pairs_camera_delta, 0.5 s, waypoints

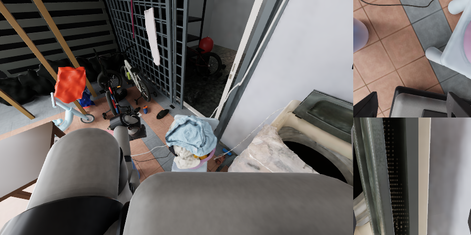R 756 -102 456, 27 48 83, 73 -66 15, 87. L -218 113 709, 2 42 91, 97 -23 8, 53. Base. Camera 1355, 0 -69 -73

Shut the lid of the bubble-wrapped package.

R: position x=+14 y=+19 z=+24 rotation rx=-0.4 ry=+0.1 rz=+0.0 grip=+1 | L: position x=+0 y=+0 z=+0 rotation rx=+0.1 ry=+0.0 rz=+0.0 grip=+1 | base forward=+0 left=+0 turn_left=+0.0
